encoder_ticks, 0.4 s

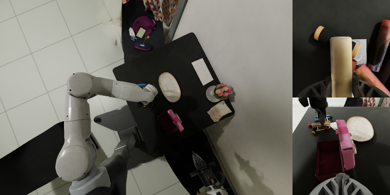R joints -52 -53 65 -80 14 16 84, 455 -98 206, 0 87 -50, 100 0 0, 0. L joints 9 -19 17 -100 27 -32 -59, 356 322 40, -1 0 -100, -36 93 0, 19. Camera 316 275 940, 4 6 -100, 91 -42 1
1455,1446,2787,1142,2210,2235,3006,0,2155,1831,2246,906,2354,1680,1379,19

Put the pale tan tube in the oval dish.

1455,1446,2787,1142,2210,2235,3006,0,2108,1862,2224,865,2299,1659,1310,0
